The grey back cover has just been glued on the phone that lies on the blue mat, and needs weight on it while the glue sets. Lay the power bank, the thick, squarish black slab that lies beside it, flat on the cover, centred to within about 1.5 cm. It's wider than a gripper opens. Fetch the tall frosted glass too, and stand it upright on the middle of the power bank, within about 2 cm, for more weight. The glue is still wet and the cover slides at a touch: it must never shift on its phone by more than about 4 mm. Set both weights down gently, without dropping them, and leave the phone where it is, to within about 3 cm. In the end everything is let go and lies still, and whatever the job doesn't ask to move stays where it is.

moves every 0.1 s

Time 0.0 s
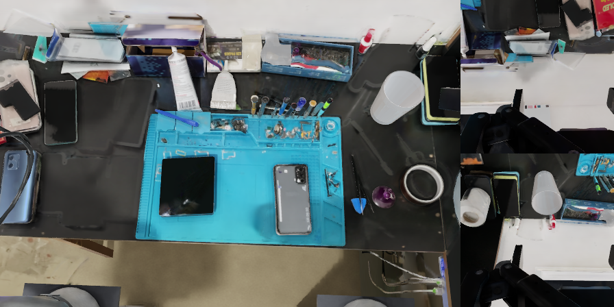C572 R589643317503588547400501504088e564599168 L404639326500586551400498503088e415600174

R496504499499502501460 L502504499499498499460
R492508499498504502460 L505508498498496498460
R482517497496508503460 L511518497496492496460
R475522497495511505460 L514524496495488495460
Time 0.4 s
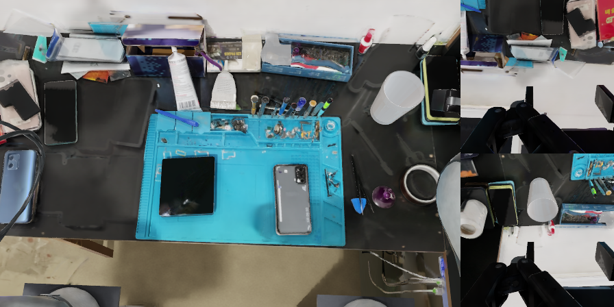C572 R584647316503590543401497513061e563599169 L407644325499588548400503494063e416600174

R481517498496508503460 L511519497496491497460
R482516498496508504460 L511516497497492497460
R479519497495510505460 L513520496496489494460
R475522497495510504470 L514524496495489495466
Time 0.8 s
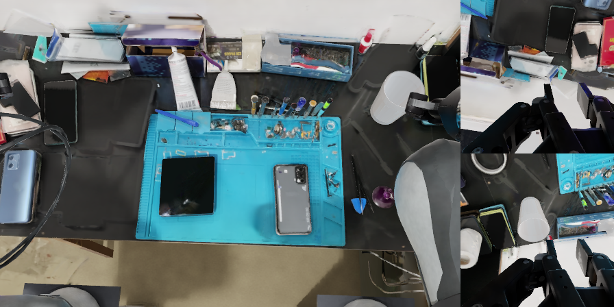C572 R575655315502593537404492526022e561597171 L412652323498591542402508479027e419599175

R476521498496510504479 L513523497496489495475
R475522497495511506489 L514522496496488495484
R476522497495510505500 L514522496496490495493
R476521498495510505500 L514522497495490495500
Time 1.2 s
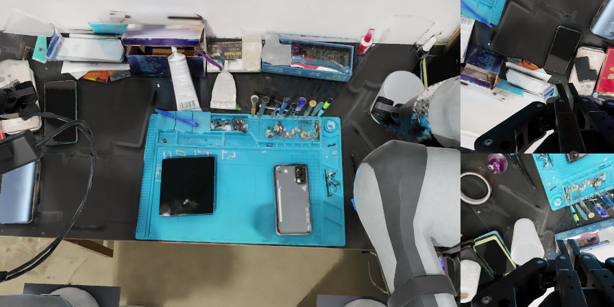C572 R566664313500595530410487541006e560594174 L417661321499594535408513463006e422597177

R475522497495511505500 L514523497495488494500
R475522497495510505500 L514523496495489496500
R475521499496511505494 L514522496496489496494
R475523498495511506514 L514523496496488494514
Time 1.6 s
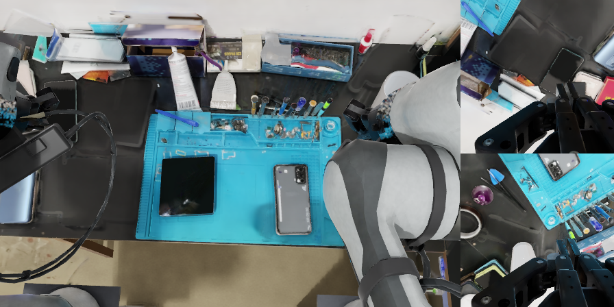C572 R556673312497597523419484556005e559590178 L423671318500596528416515447004e423594181

R476522497495510504500 L514523497496490495500
R475522498495510504500 L515523497496490495500
R474522497495511505492 L516523496495488494495
R475521498496510505486 L515522497495490495487
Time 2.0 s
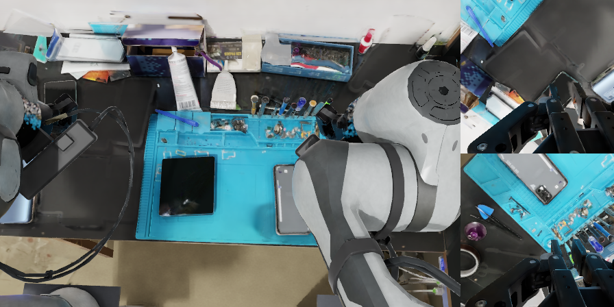C572 R546682311493598517430483569013e559586185 L428680316504598521427517434015e424590185

R476522498496510505489 L514523497496490495487
R474523497495511506500 L516523497496488494500
R475522497495510505500e493489521 L515523496496489495500
R476521499495510505500e492489523 L515523497495490495500
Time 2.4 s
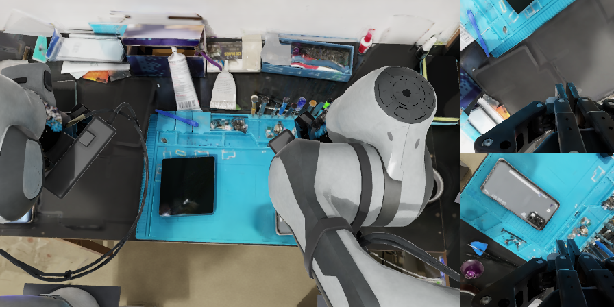C572 R536691310488599511442483580006e559581194 L434689314508599515440517422007e424585192

R475522498495512505500 L516523497495488495500
R475522498495510505494 L515522497496489495500e504489519
R475522498496510505514 L515523496496490495500
R474521497495511506500 L516524495495489494500
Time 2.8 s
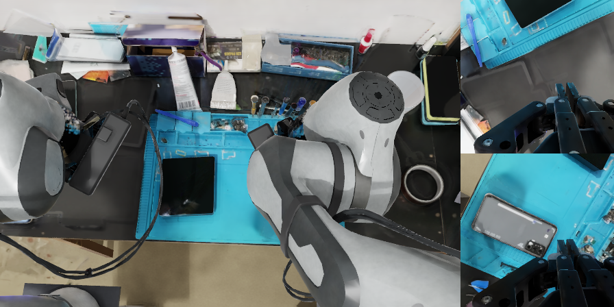C572 R526700309481598507457486589009e557577205 L440699312513599509455514412007e424581200

R475521497495510505500 L514523497496489495500
R475522498495510505492 L516522498496489495500
R474522498495511505486 L516523496496488495500
R475522497496510505489 L515523496496490495500
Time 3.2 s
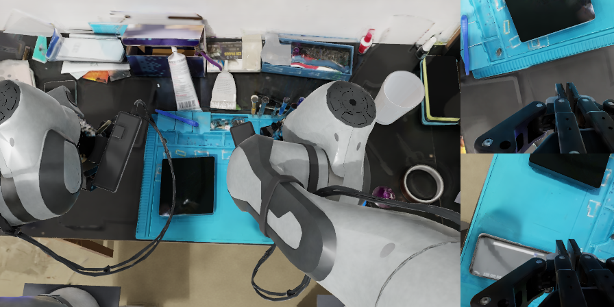C572 R516709308475597503472490595007e557574218 L446708310519598505471510405007e424576211

R475522498496510505500 L514523497496490495500
R475522498495511505500 L515522496495489494500
R475522497495510505500 L515522497496489495500
R486512500498506503500 L509513500498494497500
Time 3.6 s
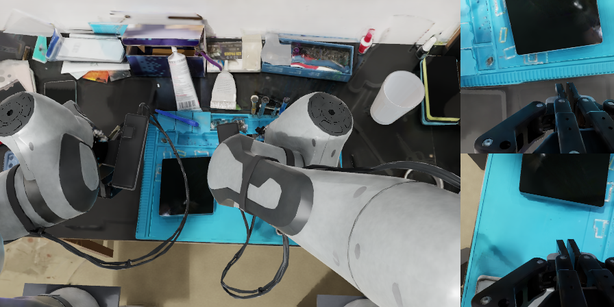C572 R507718307469595501486495599006e557573233 L451717308524597502485505401007e424573224

R489508500499505503494 L507509499499496498500
R488508498498505502514 L507509498498495497500e505499514
R486512497497505503500 L509513497497494497500e505499520
R489511500498504502500 L507511500498495498500
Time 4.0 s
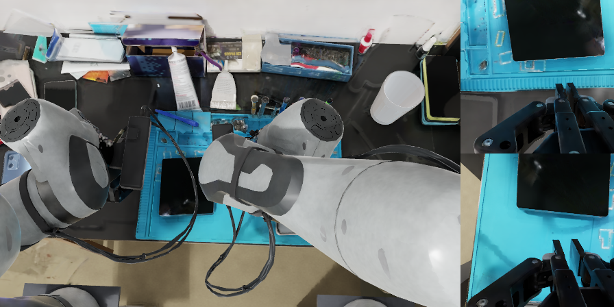C572 R503721306466594500493498600017e556574240 L454721307528596500493502400007e425573230

R491506501499504502492 L505507501499496498500
R492505500499503501486 L504506499499497498500
R495503499499502501489 L503504500
R496504500 L503503501500499499500
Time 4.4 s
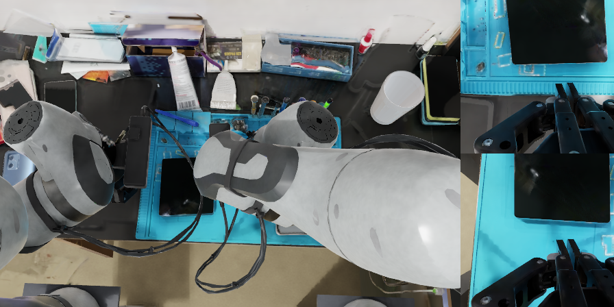C572 R500723306464593500497499600006e556575245 L455723307529596500496501400007e425572235

R496504500500502501500 L504504500500498499500
R494506500499503501500 L504506499499497499500
R494505500 L503506499
R496502500 L502503501
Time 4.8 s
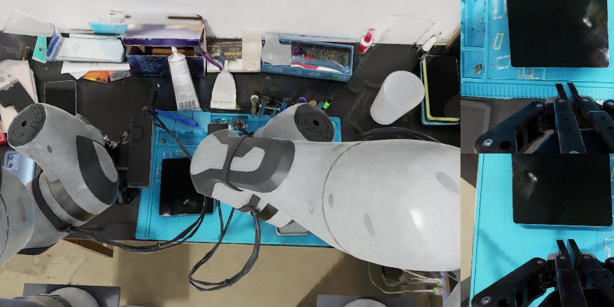C572 R498725306463593500500500600006e555575248 L456725306530595500499500400007e425572238

R498501500
hold
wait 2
R499505500500501501494 L501505500
R499510499500501501514 L501510501
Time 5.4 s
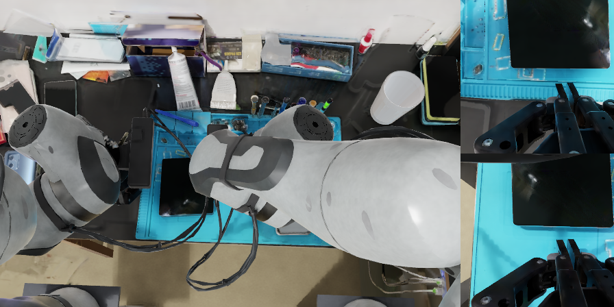C572 R498726306463593500500500600005e555576249 L456726306530595500499500400007e426573240

R498515500 L501516501
R498515501500501500500 L502515503500501499500
R497512501500501500492 L502513502
R498510501501501500486 L501509502
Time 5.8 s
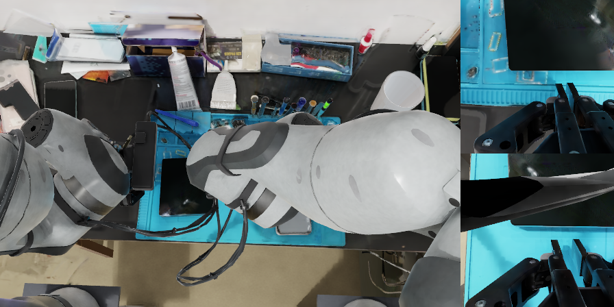C572 R498732306463593500502500600012e555579257 L457732307531595499498500400007e427574249

R498508501501501500489 L501508501
R499505500 L501505501
R499504501 L501505501
R499505501 L500506501500501500500
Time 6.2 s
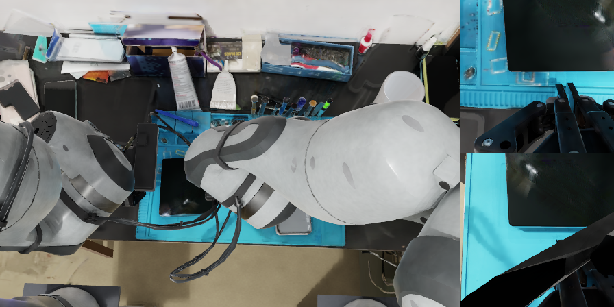C572 R498734306463593501502500600006e554580261 L457734307531595499498500400007e428575253

R499508501 L501508501
R499507501 L501506501
R499502501 L501502501
hold
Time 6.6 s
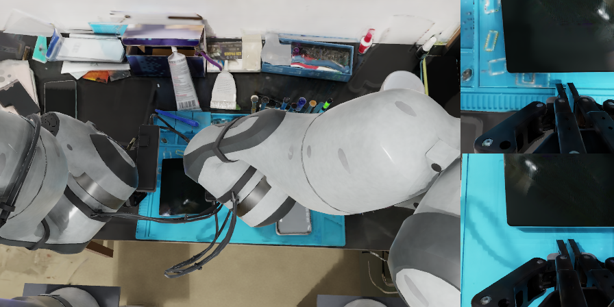C572 R497736306463593501503500600006e554582264 L457736307531595499497500400007e428575257

hold
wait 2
R496499501 L503500500
R492499500 L507500500
R490500500 L510500500
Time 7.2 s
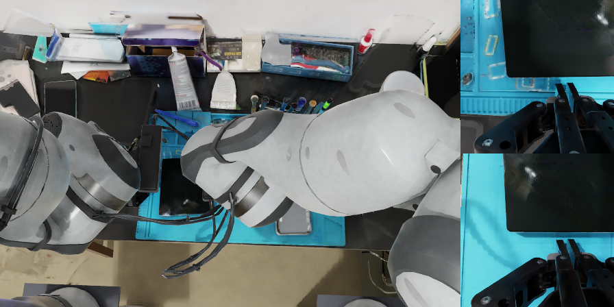C572 R495736306462593501502500600006e554582264 L459735307531595499497500400007e428575256

R491501500 L509501501
R492502501 L507501501
R491501501 L508501501
R489501500 L511500501
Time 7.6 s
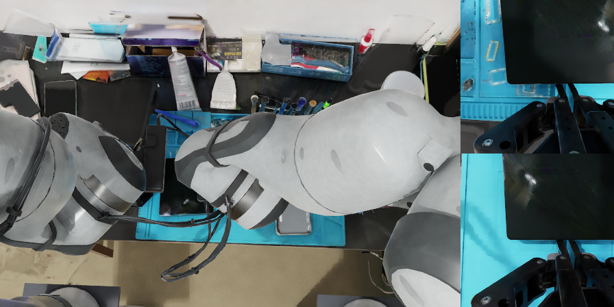C572 R494736306463593502503499600006e553582265 L460736307530595500498501400007e429576257

R486500500 L513500500
R486499500 L513500500
R486499500 L513500500
R486495499 L513496500
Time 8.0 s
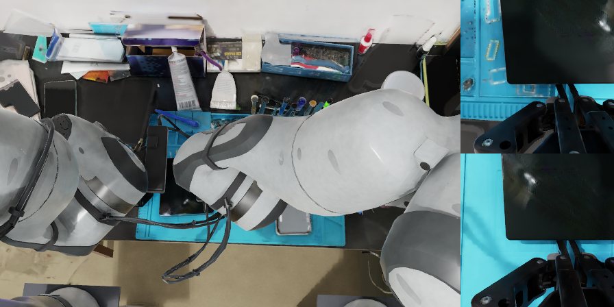C572 R494736306464593502503499600006e553582265 L460736307529596500498501400007e429576256

R486491499 L513492500
R486482499 L513483500
R487475498 L514477499499501497500
R487477497 L513479498498501498500
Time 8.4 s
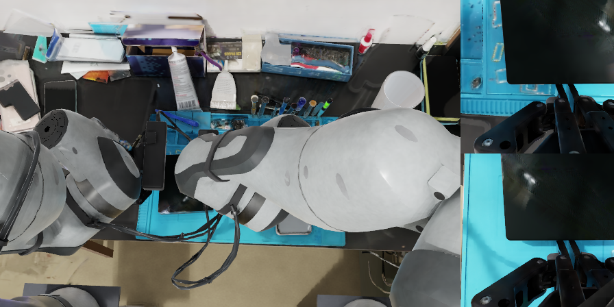C572 R494731307464593502503499600006e553579258 L460730307529596501498502400007e428574249

R486484497 L513486498498501498500
R485493499 L513494500
R486495500 L513496500499501497500
R486496499 L513497500
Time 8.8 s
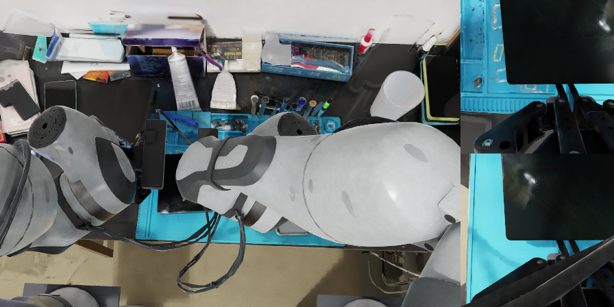C572 R494729306464593502503499600006e553578255 L460728307529596500498501400007e427573245

R486496499 L513497500
R486496499 L513497500
R486496499 L513497500
R486496499 L513497500
R486496499 L513497500
R486496499 L513497500
R486496499 L513497500
R486496499 L513497500
R486496499 L513497500
R486496499 L513497500
R488496499 L516497500
R490496499 L519497500
R496495499 L526497499
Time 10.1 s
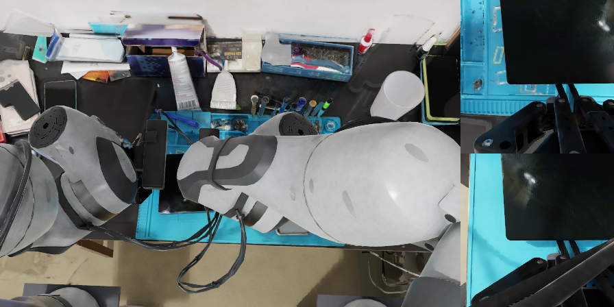C572 R496729306465594502503499600006e554578254 L462728307529596500497501400007e428573245

R501495498 L531497499
R506494498499499503494 L535497498
R507494498499499503514 L536497498
R507494498499499503500 L537497498499499498500
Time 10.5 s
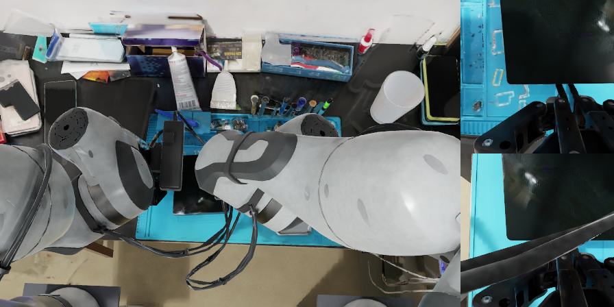C572 R504729306464593502503499600009e555576251 L470728306529596500498501400007e429574247

R507495498 L537498497
R507496496499499503492 L537497498
R508495497499499503486 L537496500
R508495498499499502489 L537496500
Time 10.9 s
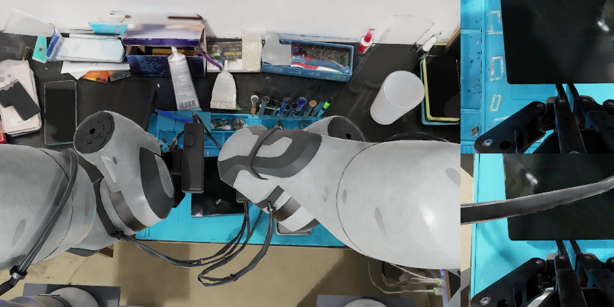C572 R513729304464593502502499600007e557575247 L479728305529596501499501400007e431574249

R507495499 L537497498
R507495499499499503500 L537498496
R507495499499498503500 L537497497
R507494499499499503500 L537497497499500498500
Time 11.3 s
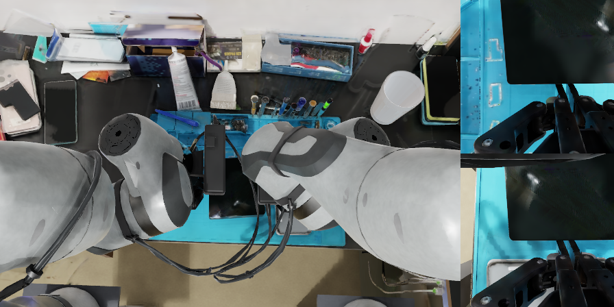C572 R522729303465594501502499600006e558574243 L488728304529596501499501400007e434575251

R507495499 L537497497
R508495499499499503494 L538497497
R508495500499498503514 L538496497
R507495500499498503500 L537496497499500498500
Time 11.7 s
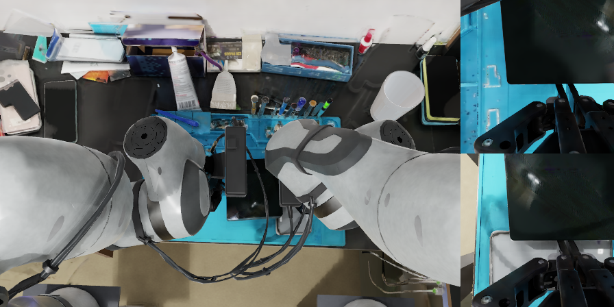C572 R531729302465594501501499600009e560573240 L497728303530596500500500400007e436576254

R507495499499499503500 L537496497
R507496497498499503492 L537496499
R508497497498498503486 L538496500500499498500
R507497498498498503489 L537496500
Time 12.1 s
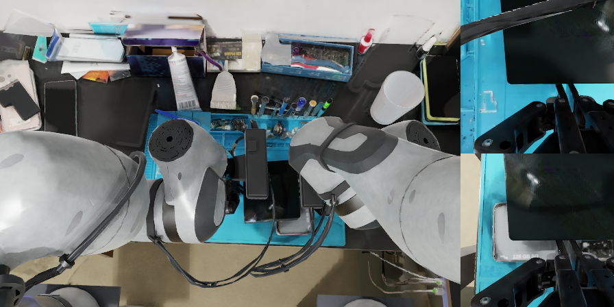C572 R540729301465594501500499600007e561573238 L507728302530596500501500400007e439578257

R508496499499499503500 L538495498
R507495499499499503500 L537495498
R507495499499499503500 L537495498
R503497499498499503500 L533497498
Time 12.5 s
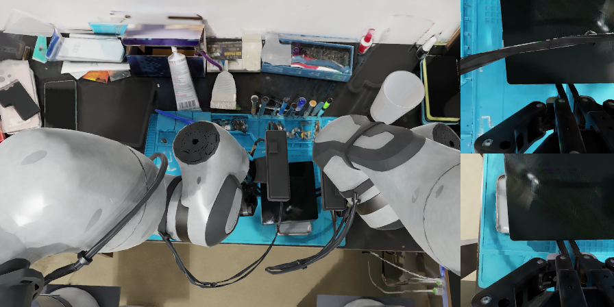C572 R549729300465594501500499600006e562573237 L515728301530596500501500400007e442579259

R499499500499498503494 L529499498
R492502500499498503514 L522502499
R488505500498499503500 L518503499
R486506501498500503500 L516503500
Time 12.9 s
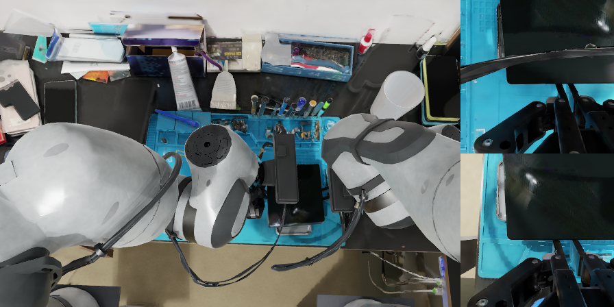C572 R552730300465594501499499600017e564573238 L518730300529596500501499400007e444581261

R486506501499499503492 L516502502
R500500500500500500486 L500500500500500500500
R500500500500500500489 L500500500500500500500
R501495497 L496498499
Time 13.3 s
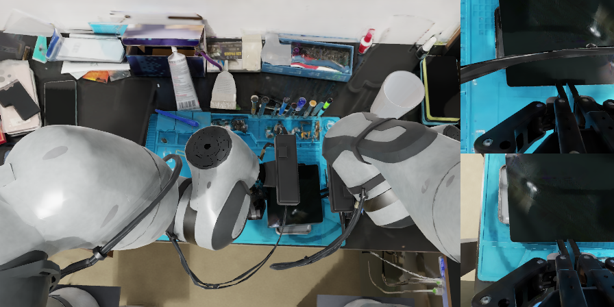C572 R551730300463593501499499600006e563573238 L519729299530595500500500400007e444581260

R501496499 L501497502
R500496500e499499493 L500497501e499499498
hold
hold
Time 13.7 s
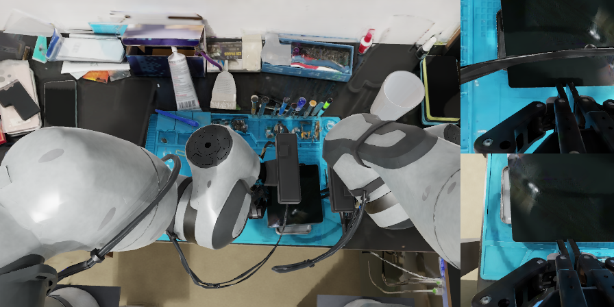C572 R551729300463593500499499600006e563573236 L519728300530595500500500400007e444580260

hold
hold
hold
hold
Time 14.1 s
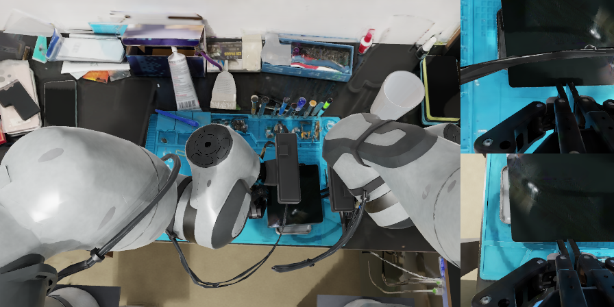C572 R551729300463593500499499600006e563573236 L519728300530595500500500400007e444580260

hold
hold
R503496500 L498496500
R506492500 L495492500
R507482500 L493482499
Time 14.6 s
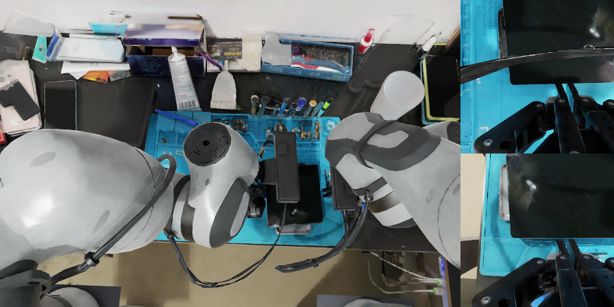C572 R552727300464593500499499600006e562573233 L518726300530595500500500400007e442579257

R506475498 L493476499
R505467498 L494468499
R505464498 L494465499
R504472498 L495473499
